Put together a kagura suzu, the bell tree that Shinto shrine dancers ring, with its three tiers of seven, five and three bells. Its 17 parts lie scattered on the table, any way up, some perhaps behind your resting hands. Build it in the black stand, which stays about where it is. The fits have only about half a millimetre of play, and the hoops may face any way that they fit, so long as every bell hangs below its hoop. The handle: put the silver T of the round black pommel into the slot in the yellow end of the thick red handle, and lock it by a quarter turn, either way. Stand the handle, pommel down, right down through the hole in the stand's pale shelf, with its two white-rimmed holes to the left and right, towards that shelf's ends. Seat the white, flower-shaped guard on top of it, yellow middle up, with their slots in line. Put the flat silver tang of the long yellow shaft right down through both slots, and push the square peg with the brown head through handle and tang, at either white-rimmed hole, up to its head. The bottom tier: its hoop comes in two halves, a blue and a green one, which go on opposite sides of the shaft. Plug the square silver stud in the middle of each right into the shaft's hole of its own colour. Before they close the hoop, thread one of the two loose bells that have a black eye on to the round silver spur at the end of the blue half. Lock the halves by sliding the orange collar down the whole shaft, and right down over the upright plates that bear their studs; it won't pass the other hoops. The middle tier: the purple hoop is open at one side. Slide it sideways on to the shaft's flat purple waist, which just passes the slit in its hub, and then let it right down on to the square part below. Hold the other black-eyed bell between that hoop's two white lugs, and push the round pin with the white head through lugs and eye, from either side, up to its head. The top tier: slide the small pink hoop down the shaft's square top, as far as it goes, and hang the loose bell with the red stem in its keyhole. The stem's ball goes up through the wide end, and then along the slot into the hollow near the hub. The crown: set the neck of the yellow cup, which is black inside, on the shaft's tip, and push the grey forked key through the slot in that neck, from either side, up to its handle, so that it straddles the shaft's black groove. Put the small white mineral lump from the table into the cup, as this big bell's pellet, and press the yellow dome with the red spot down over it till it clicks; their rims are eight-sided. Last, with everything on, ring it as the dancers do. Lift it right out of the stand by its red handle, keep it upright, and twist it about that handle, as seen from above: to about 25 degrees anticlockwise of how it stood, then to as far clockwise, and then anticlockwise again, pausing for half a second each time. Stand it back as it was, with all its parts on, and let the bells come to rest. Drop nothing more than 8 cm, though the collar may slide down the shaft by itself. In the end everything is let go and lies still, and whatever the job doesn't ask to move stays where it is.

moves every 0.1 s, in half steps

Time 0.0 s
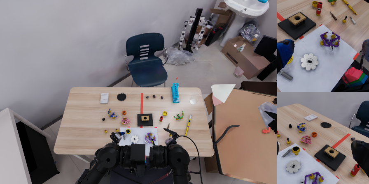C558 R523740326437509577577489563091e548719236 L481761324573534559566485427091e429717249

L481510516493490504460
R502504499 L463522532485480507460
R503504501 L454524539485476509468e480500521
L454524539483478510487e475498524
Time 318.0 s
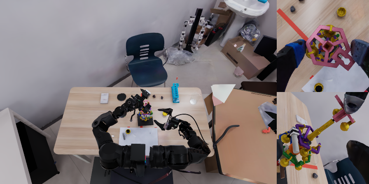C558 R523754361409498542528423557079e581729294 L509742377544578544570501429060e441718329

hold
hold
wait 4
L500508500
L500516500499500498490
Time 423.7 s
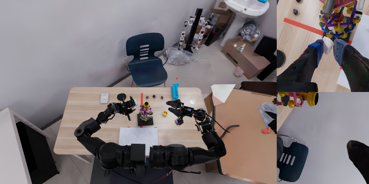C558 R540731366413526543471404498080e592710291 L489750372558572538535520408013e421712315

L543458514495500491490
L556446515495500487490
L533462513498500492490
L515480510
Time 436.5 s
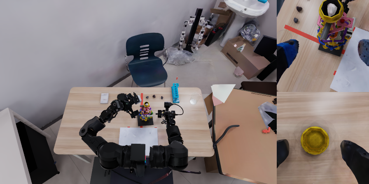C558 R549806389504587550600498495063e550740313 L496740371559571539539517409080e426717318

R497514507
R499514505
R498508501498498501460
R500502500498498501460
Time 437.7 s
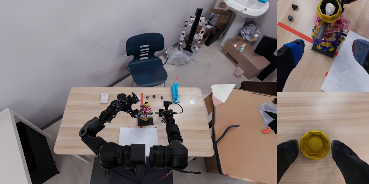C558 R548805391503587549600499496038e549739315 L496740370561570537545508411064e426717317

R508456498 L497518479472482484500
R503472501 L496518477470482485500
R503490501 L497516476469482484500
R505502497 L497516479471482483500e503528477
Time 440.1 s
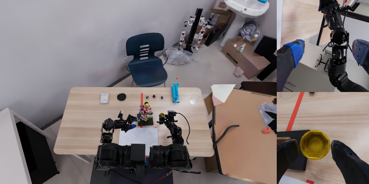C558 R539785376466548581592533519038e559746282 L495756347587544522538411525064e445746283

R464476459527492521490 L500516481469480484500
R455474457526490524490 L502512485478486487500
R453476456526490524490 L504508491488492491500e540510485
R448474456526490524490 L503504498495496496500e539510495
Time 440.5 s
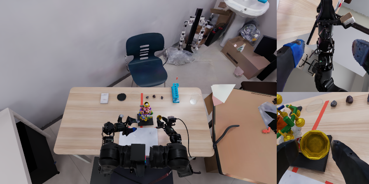C558 R533779368456524587585542531038e558745274 L496758345588540524529413539064e450747279

R447472457527490526490 L504500500
R444472457527490526490 L515506505
R444474454524490525490 L527512510
R442472453524488525490e503498493 L523508507
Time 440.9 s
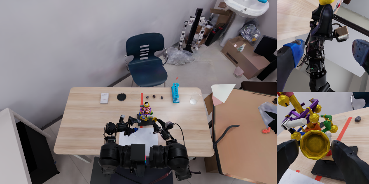C558 R523771361449497586575547546038e556745271 L498759346588540524528413540064e454748279

R441470456524488525490e505498501 L509502504
R442474458524488521490
R453476465520490518490
R459480471515492517490
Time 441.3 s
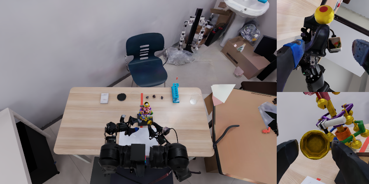C558 R514766352446478581566548558038e556745271 L499759346589540524528413540064e454748280

R475488485509496511490e509500515
R478488490508496509490e514500520
R477488488510494505490
R479488489509496507490
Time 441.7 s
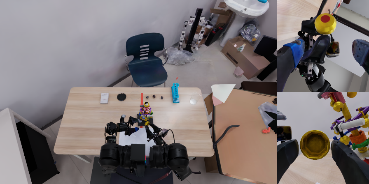C558 R511764350446469578561549562038e556746273 L499759346588540524528413540064e454748280

R483490491508496505490
R483490494509498507490e505502516
R483490494507498508490e507502519
R480492491505494504490
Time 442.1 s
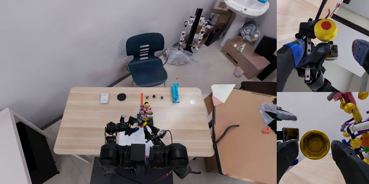C558 R507762348446463576559548565038e556746275 L499759346588540524528413540064e454748280

R487492494507496503490
R491494496507498503490
R495498499
R495498499
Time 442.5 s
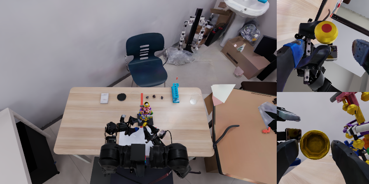C558 R507761347446461574558547567038e556746276 L499759346588540524528413540064e454748280

R496498500
R496498500
R493498500
R496498500
hold
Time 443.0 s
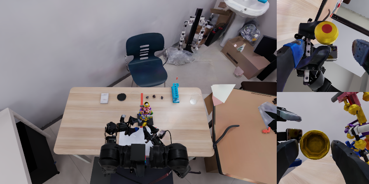C558 R507761347446460574557547567038e556746276 L499759346588540524528413540064e454748280

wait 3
L500500500
L503500501
hold
L507504500501500502500
L510506501
L518506503501498502500
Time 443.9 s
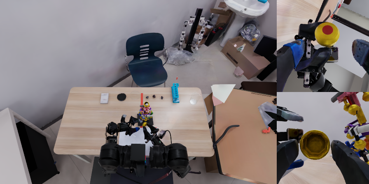C558 R507761347446460574557547567038e556746276 L501760346588541525529413540064e455748280

L522508505
L522506505502498499500
L512504504
L509504504
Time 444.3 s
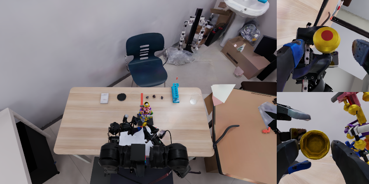C558 R507761347446460574557547567038e556746276 L504761348588540527528412539064e457749280

L512506504
L515506502
L514506503
L514506503
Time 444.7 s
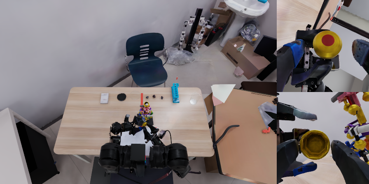C558 R507761347446460574557547567038e556746276 L506762348588540527528412539064e459749280

L508504502500500500460
L503500501500500500460
L500500500500500500460
L500500500500500500462
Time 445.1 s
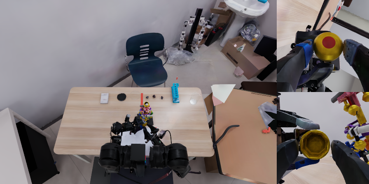C558 R507761348446460574557547567038e556746276 L507763348588540527528413539039e459749281

L500500500500500500462
L500500500500500500462
R500500500500500500514
R500500500500500500512
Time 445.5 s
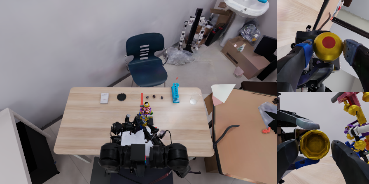C558 R507761348446460574557547567043e556746276 L507763348587540527528413539039e459749281

R500500500500500500511
hold
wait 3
R507508489497500499500
R513514478
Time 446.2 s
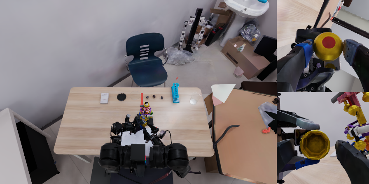C558 R507761347446459574557547567049e556746276 L507763348587540527528413539039e459749281

R516514476
R514516480
R513514483
R511512484e519494505
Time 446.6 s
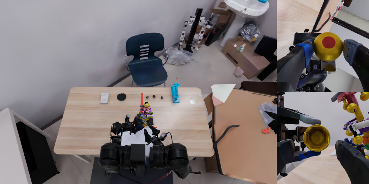C558 R509762344446460574557547567049e557746275 L507763348587540527528413539039e459749281

R511512484e522494505
R510512485
R513506490
R513508490
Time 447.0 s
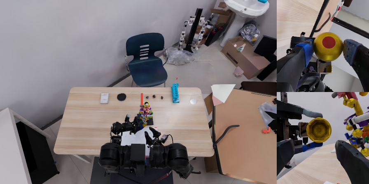C558 R510764341446460574557548567049e559745275 L507763348587540527528413539039e459749281

R509506492
R505504497
R503502498
R503502498
R503502498
R504502500
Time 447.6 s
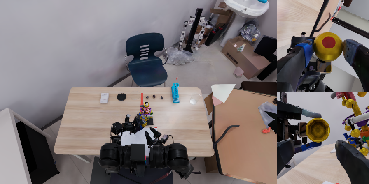C558 R511764341446460574557547567049e560745275 L507763348587540527528413539039e459749281

hold
hold
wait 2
L496492505506502506490
L492486507512504509490
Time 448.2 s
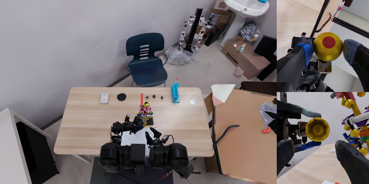C558 R511764341446460574557547567049e560745275 L507762349587541527530412538039e459749281

L492480510516506511490
L493480509516506511490
L491472512523508514490
L489466513527510519490
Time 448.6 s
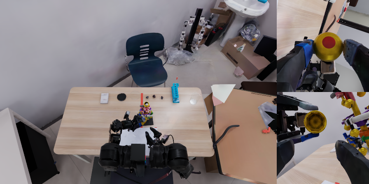C558 R511765341446460574557547567049e560745275 L505759351584546529540412525039e456749284

R506506487 L488460519531510521490
R513512476 L490460518531510521490
R513510483503500493530e512496504 L491460520532512523490
R509504499507502491530e511498510 L491462520533512524490
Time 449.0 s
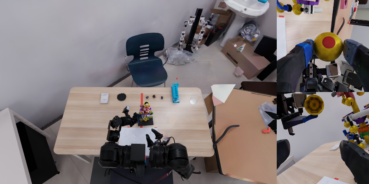C558 R513766337445461573558545568069e561744275 L503752355578552534554416504039e451748289

R506498510514506485519 L492462521533512524490
R508494516521508480500 L494462517532512523490
R509494515525510476500 L497462518532512523490e464482533
R510496517526512473500 L498464520532512523490e463480536
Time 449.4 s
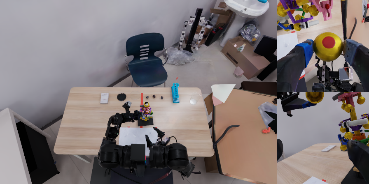C558 R514766339443459571567527569079e562744277 L502746359572557539567428482039e446745296

R511496519527512472500 L498466524532510523490
R512494521527512472500 L502466522534510522490
R513494522527512472500 L503466524534510522490
R512492521527512472500 L505468525532512523490e479476538
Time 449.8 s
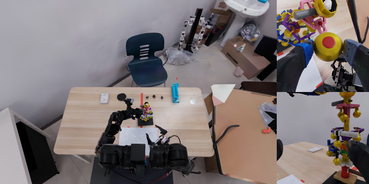C558 R516766342440458568575500566079e562744280 L502740363566558547575445463039e443742303

R512494521527512472500 L511470526532512523490e481474539
R511494519528512474500 L514474527532510523490
R511494522527512472500e493504509 L512482521524508516490
R511494522526512473500 L509486515516506511490
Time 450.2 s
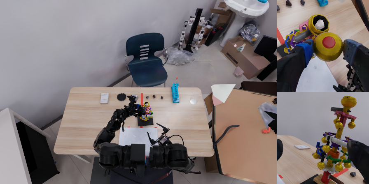C558 R517765344436458564576473559079e562744282 L504736368562557553578464449039e441738309

R514494524527514475500 L506492510511502507490
R508494521527512475500 L505494509510502505490
R509492523527512475500 L510492513515504510490
R508492521528512474500 L514486520520506514490
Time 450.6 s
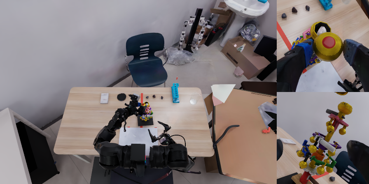C558 R518765347433458561573449546079e562744284 L505735370559557557579474444039e441737312

R508492521527512472500 L521482523525510518490e501482529
R511492522527512472500 L523480526528510520490e502480531
R512490523528512474500 L521482527528510520490
R512490523528512474500 L518486526528510520490
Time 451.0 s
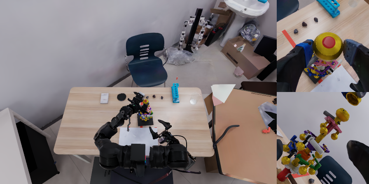C558 R519764350430459558565431531079e563744286 L508732375556554563577494437039e442734317

R512494523526514473500 L512492516516506511490
R512494521526514473500 L506498506507502503490
R511490522528512474500
R511490522527512475500 L502502499
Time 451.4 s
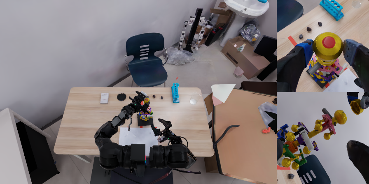C558 R521764353426464557550414510079e565743288 L510731377555552566576503435039e443733318

R508492516517508485500e492504498 L502504499
R506494510512506488500e489506493 L502508499
R507490515512508493500 L500512500
R503496510513508490500 L499520498
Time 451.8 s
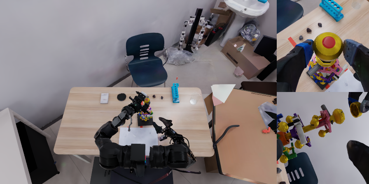C558 R523763356425466557541409500079e564743288 L510732377555551566576503435039e442733318

R502494511514508489500 L497520499498500501490
R501494509510506494500 L499516498
R500494504e487506494 L497508499
R500494504e487506494 L499506498
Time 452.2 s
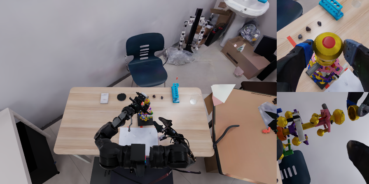C558 R524763357425467557536407493080e564743288 L510734377555551566575503434039e442734317

R500494504 L497504499
hold
R495498499
hold
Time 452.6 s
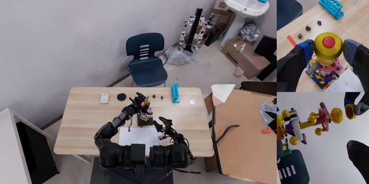C558 R524763357425466557536407493080e563744288 L510734377555552566575503434039e442734317

hold
hold
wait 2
L502506499
L502512499500504500490
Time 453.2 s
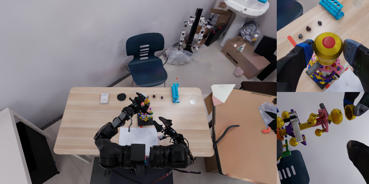C558 R523763357425466557537407493080e563744288 L510734377555551566575503434039e442734316

L502512499
L498514501
L502514499499504498490
L502514499
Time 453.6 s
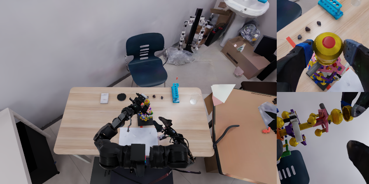C558 R523763357425466557537407493080e563744288 L510737377557550565574504432039e441734315

L500516500499504498490
L500514500
L497514499
L500506500
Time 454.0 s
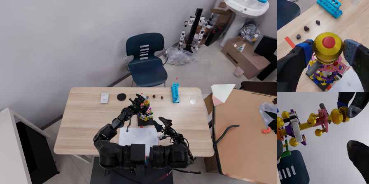C558 R523763357425466557537407493080e563744288 L510739377558550564573504431039e441735314

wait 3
L501504497
L501504497
L501506497
L500506500
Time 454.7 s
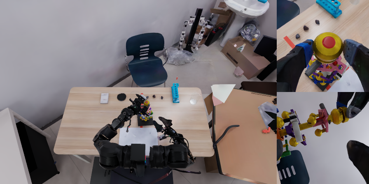C558 R523763357425466557537407493080e563744288 L510739377559550564573503431039e441735314

L498508501
L498508501
L498508501
L500508500
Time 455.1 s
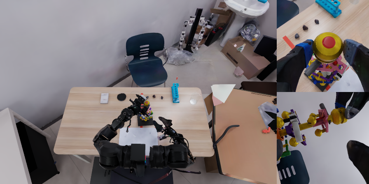C558 R523763357425466557537407493080e563744288 L510741377559550564572502431039e441735313

L500508500
L498508501
L497510499499500503490
L496514498
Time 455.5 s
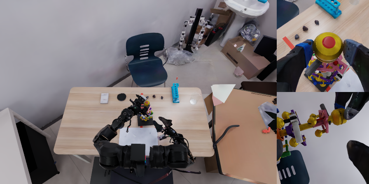C558 R523763357425466557537407493080e563744288 L511741377559549564572503431039e441736313

L496512498
L496510498
L496510498496500505490
L496510498496500505490
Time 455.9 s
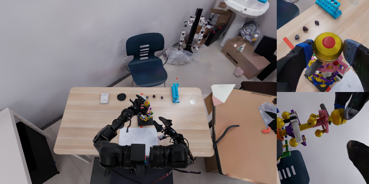C558 R523763357425466557537407493080e563744288 L510741377559549564572503431039e441736313

L496510498
hold
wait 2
L500500500500500500514
L502498499
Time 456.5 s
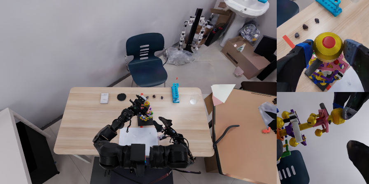C558 R523763357425466557537407493080e563744288 L510743376558551563572503431045e441736313

L502498499500500500520
L503490501502500496509
L503490501502500496505
L504490502
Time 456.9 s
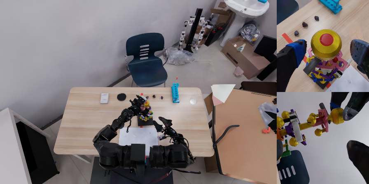C558 R523763357425466557537407493080e563744288 L510743376558552563572503431059e440736313

L504490502
L503490501
L501494502
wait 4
R507522489488498491500 L485484483
R514546477476496484500 L471472466
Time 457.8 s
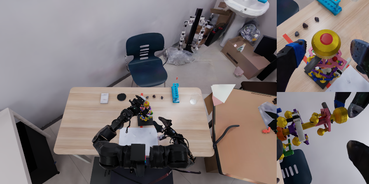C558 R524765357425470559535406497080e564744287 L508741375558551563572503431059e439735312

R522558471473494479500 L474480469502500499485
R522558471473494479500 L485496479502500499485
R520552474474496480500e510494478 L487522466502500499491
R520550474475496482500e505496478 L485538451504498495500
